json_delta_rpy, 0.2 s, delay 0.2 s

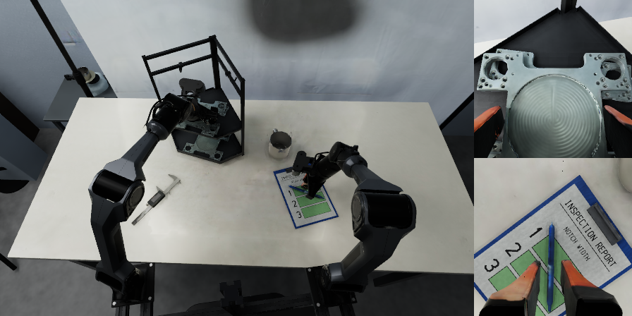R 313 -252 69, 8 26 -96, 93 -37 -2, 23. L 521 116 192, 59 -13 -80, -22 -98 0, 98. Camera -102 -38 920, 52 2 -86, 2 -100 -2

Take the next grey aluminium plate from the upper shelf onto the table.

{"right": {"grip": 0.24}, "left": {"position": {"x": 0.3, "y": -0.3, "z": 7.6}, "rotation": {"roll": -0.1, "pitch": -0.1, "yaw": 0.0}, "grip": 0.82}}
